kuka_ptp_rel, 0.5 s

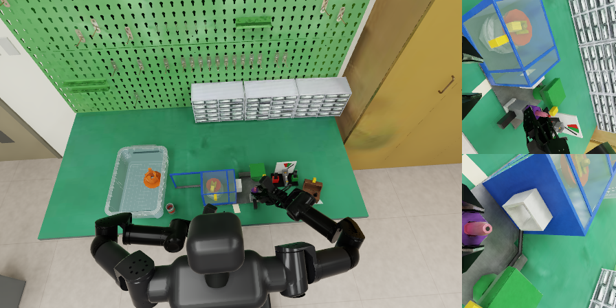R joints -20 -62 53 -104 -50 20 7, 464 -202 108, 54 54 -64, 71 -70 1, 36. L joints -57 48 -104 -140 79 8 68, 323 -6 216, 71 -41 -58, -50 -86 0, 33. Camera -109 -39 1425, 53 -3 -85, -8 -100 -1

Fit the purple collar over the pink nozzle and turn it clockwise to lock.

R: PTP_REL {A1 0.20, A2 0.45, A3 0.17, A4 0.47, A5 0.26, A6 -0.21, A7 -0.23}
R: GRIP(19.4)
L: GRIP(34.5)
